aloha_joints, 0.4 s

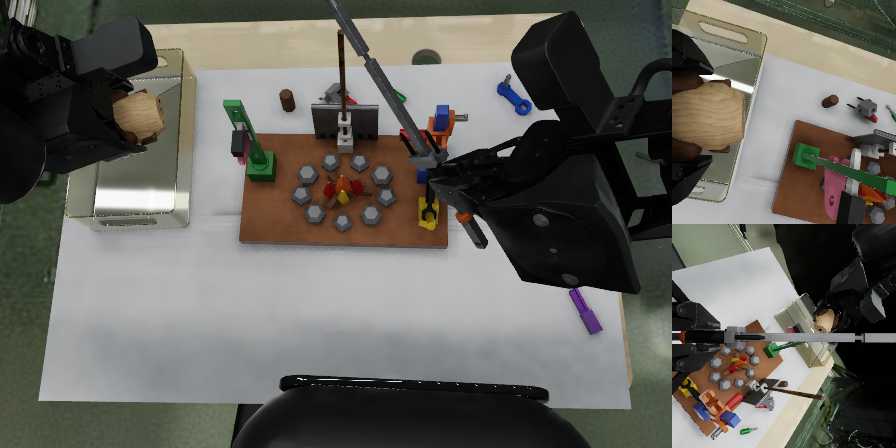R joints -79 -67 61 -131 -129 58 -20, 334 -66 298, 23 69 -69, 82 -52 -24, 13. L joints -63 69 -63 -115 10 56 -69, 474 316 155, 21 -22 -95, -96 -25 -15, 75. Camera 137 8 821, 29 6 -96, 1 -100 -6
[-1.095, 1.208, -1.106, -2.013, 0.178, 0.971, -1.211, 0.72, -1.381, -1.177, 1.060, -2.290, -2.259, 1.014, -0.342, 0.12]

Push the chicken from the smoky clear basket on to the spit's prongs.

[-1.059, 1.301, -0.945, -2.296, 0.049, 0.716, -1.108, 0.33, -1.450, -1.230, 1.101, -2.435, -2.408, 0.927, -0.700, 0.00]
